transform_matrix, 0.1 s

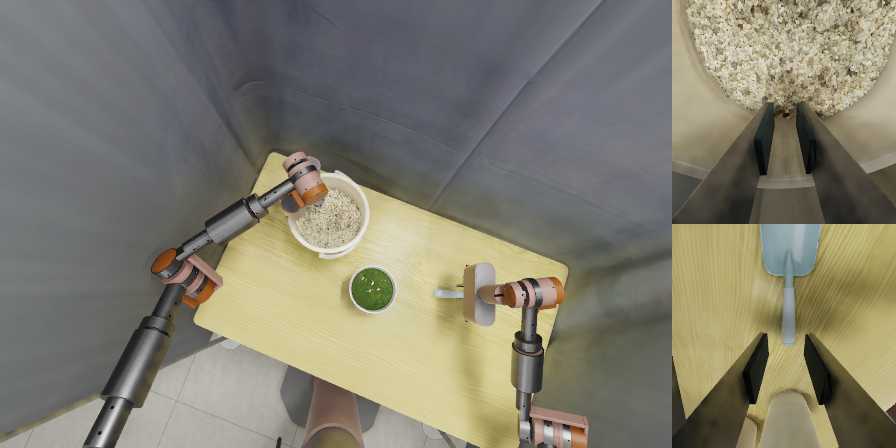R 528 -191 114, 0 1 -100, -96 -26 0, 31. L 614 304 157, -4 1 -100, -100 9 4, 18. Camera 420 141 1117, 17 6 -98, 34 -94 0
right matrix: 0.264 -0.964 0.002 0.528 -0.964 -0.264 0.006 -0.191 -0.006 -0.004 -1.000 0.114; gripper: 0.031
left matrix: -0.087 -0.995 -0.038 0.614 -0.996 0.087 0.006 0.304 -0.003 0.039 -0.999 0.157; gripper: 0.018

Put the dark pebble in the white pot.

right matrix: 0.265 -0.964 0.002 0.528 -0.964 -0.265 0.007 -0.191 -0.006 -0.003 -1.000 0.114; gripper: 0.030
left matrix: -0.088 -0.995 -0.051 0.614 -0.996 0.088 0.001 0.300 0.003 0.051 -0.999 0.158
